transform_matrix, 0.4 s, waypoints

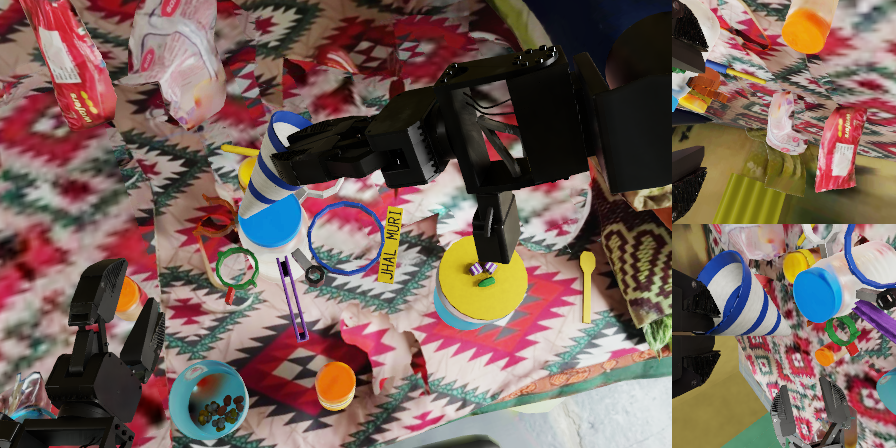R 433 -13 330, 33 76 -56, -67 61 42, 3. L 389 187 186, 88 -30 -37, 42 13 90, 66. Camera 158 6 865, 34 -8 -94, -23 -97 0
right matrix: -0.663 -0.671 0.332 0.433 -0.239 0.610 0.756 -0.013 -0.709 0.422 -0.565 0.330; gripper: 0.003
left matrix: 0.224 0.424 0.878 0.389 0.944 0.130 -0.304 0.187 -0.242 0.897 -0.371 0.186; gripper: 0.066

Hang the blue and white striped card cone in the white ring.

right matrix: -0.412 -0.852 0.322 0.452 -0.585 0.518 0.623 -0.032 -0.698 0.069 -0.713 0.332; gripper: 0.000
left matrix: 0.118 0.734 0.668 0.399 0.928 0.158 -0.338 0.217 -0.354 0.660 -0.662 0.160
